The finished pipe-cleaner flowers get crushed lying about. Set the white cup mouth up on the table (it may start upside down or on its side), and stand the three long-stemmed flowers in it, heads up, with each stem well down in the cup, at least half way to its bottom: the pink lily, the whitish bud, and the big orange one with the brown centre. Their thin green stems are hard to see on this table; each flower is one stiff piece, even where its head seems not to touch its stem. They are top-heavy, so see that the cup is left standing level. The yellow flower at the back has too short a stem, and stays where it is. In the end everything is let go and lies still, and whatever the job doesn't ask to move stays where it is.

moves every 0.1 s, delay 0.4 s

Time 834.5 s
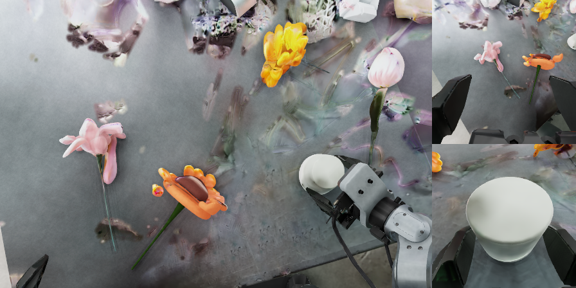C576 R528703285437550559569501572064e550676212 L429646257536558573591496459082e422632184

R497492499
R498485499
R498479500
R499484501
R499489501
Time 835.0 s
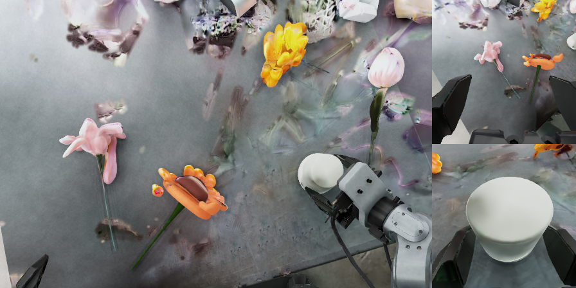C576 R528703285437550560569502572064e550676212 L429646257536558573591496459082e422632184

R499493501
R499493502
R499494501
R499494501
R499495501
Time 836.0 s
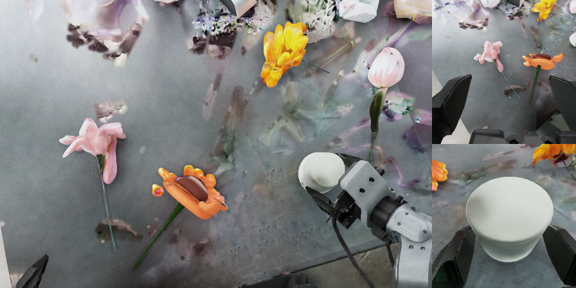C576 R527698285437550559569502572064e551675212 L429646257536558573591496459082e422632184

R498498504497496494490
R497497508495492487490
R498499509493491481490
R499504506491492480490
R501505504491493479490
R503504503492493479490
R504504502492494479490
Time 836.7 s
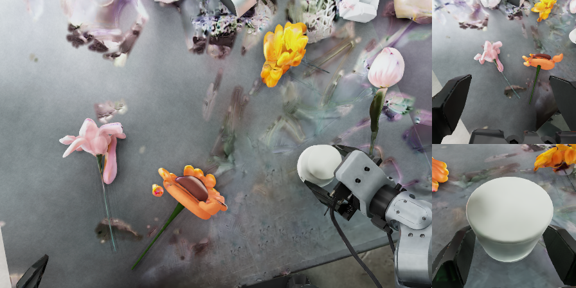C576 R526696288437556554564497577064e553673218 L429646257536558573591496459082e422632184

R505503502493494479490
R506504501493495478490
R507505501493495478490
R506505501493495478490
R507505501494495477490
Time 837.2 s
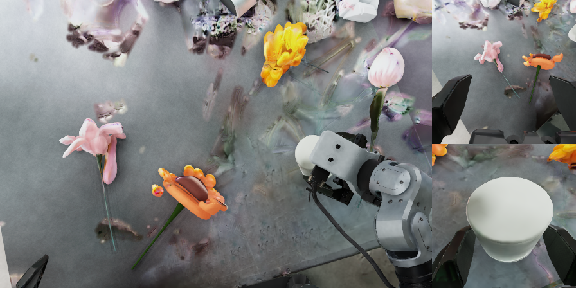C576 R525694290451579537547488587064e557666232 L429646257536558573591496459082e422632184

R509505501495496477490e496475524
R509504502495496477490e495473524
R508505501494496478490
R507506500494496478490
R509505501496496478490
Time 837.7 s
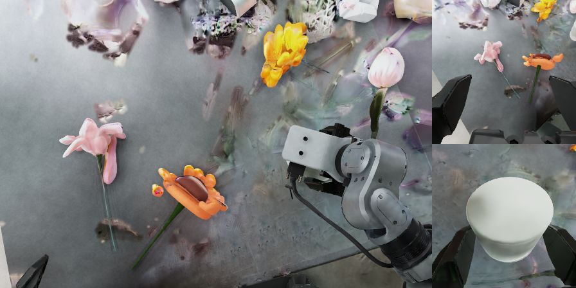C576 R524694290472593524532485594064e556658242 L429646257536558573591496459082e422632184

R510503504498496477490
R510502504499496477490e480480516
R510502505499496477490e478480515
R511504502498497478490
R511506500498497478490
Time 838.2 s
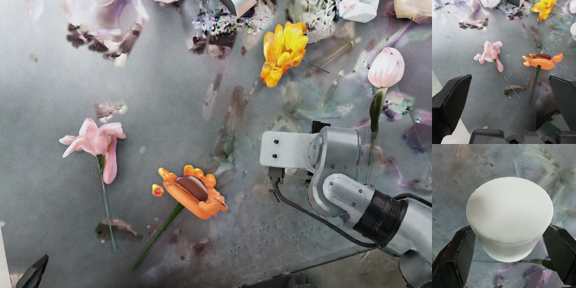C576 R524696289499599513515487598064e551649251 L429646257536558573591496459082e422632184

R510504500498496478490
R511502502500496478490
R510502503501494478490e471493505
R511501504502494478490e471493503
R511501503501496479490
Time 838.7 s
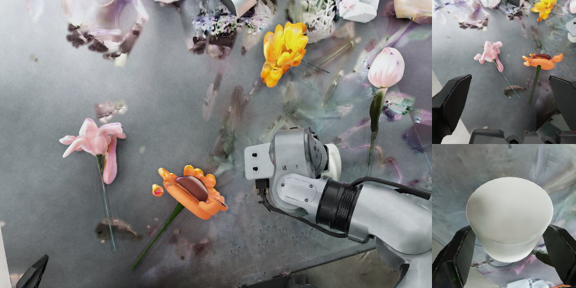C576 R525699287529596507499493600064e541644257 L429646257536558573591496459082e422632184

R512503503502497481490
R509501508504498487490
R507501510505500493490
R506502510505501496490
R504503509505501497490e489499498
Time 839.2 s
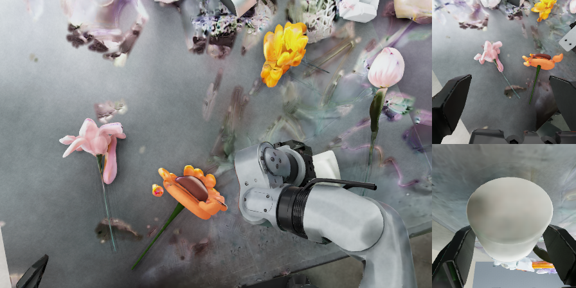C576 R527702284555583507484503599064e529643258 L429646257536558573591496459082e422632184

R504502508505501497490e489497499
R505500506504502498490
R504500506504501499490
R504500505503501499490
R504500505503501499490
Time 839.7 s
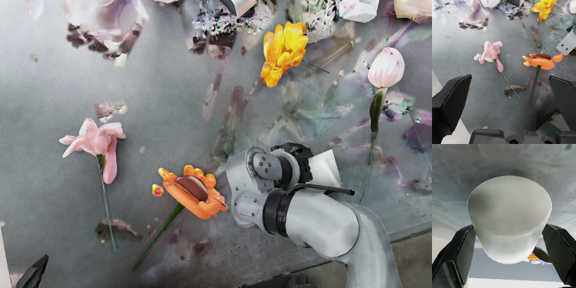C576 R527704284562578509482503598064e524645257 L429646257536558573591496459082e422632184

R504500505503501499490
R504500505503501499490
R504500505503501499490
R504500505503501499490
R504500505503501499518
R504500505503501499518
R504500505503501499515
R503497507504501499500
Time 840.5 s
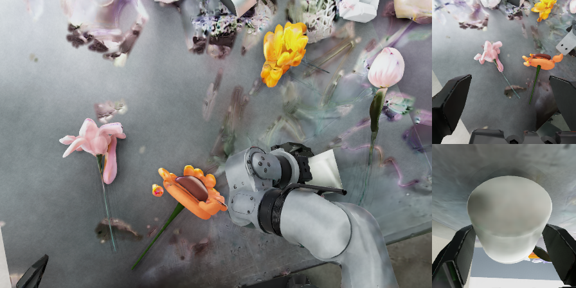C576 R528704284562578509482503598064e523644257 L429646257536558573591496459082e422632184

R502497507504501499500
R501497505
R501498504
R500500501499500507500
R499501501497500515500
